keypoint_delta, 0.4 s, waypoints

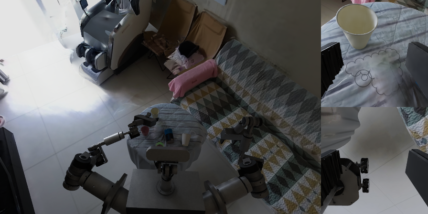R 486 1157 502, -2 100 1, 100 2 -4, 72. L -43 1212 722, 42 69 59, 89 -18 -43, 72. Camera 1333, 1 83 56, 100 -2 0

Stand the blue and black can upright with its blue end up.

R500500500505500500496500500 L557441496504527432492572368
